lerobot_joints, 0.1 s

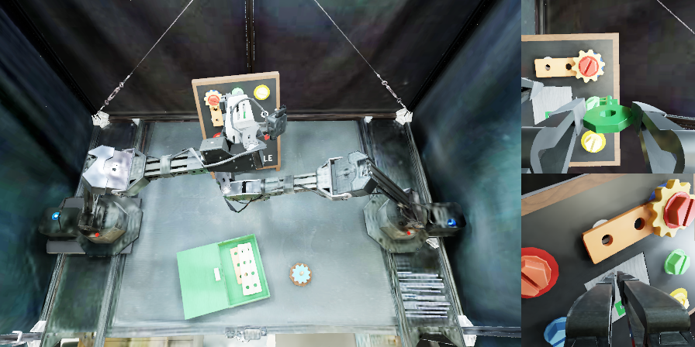R joints -4 41 -20 -93 82 37, 245 73 216, 99 10 -1, 4 -26 96, 0. L joints 1 28 -40 69 112 11, 199 63 363, 86 31 -40, 42 3 91, 40. Camera -286 -20 962, 44 -1 -90, -1 -100 0
{"right_j1.pos": -3.7, "right_j2.pos": 41.5, "right_j3.pos": -20.5, "right_j4.pos": -92.7, "right_j5.pos": 81.9, "right_j6.pos": 37.5, "right_grip.pos": 0, "left_j1.pos": 1.4, "left_j2.pos": 28.0, "left_j3.pos": -40.4, "left_j4.pos": 69.1, "left_j5.pos": 112.0, "left_j6.pos": 11.0, "left_grip.pos": 67}

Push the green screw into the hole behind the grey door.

{"right_j1.pos": -3.6, "right_j2.pos": 41.2, "right_j3.pos": -20.3, "right_j4.pos": -92.7, "right_j5.pos": 81.9, "right_j6.pos": 37.4, "right_grip.pos": 0, "left_j1.pos": 1.4, "left_j2.pos": 28.0, "left_j3.pos": -40.4, "left_j4.pos": 69.1, "left_j5.pos": 112.0, "left_j6.pos": 11.0, "left_grip.pos": 0}
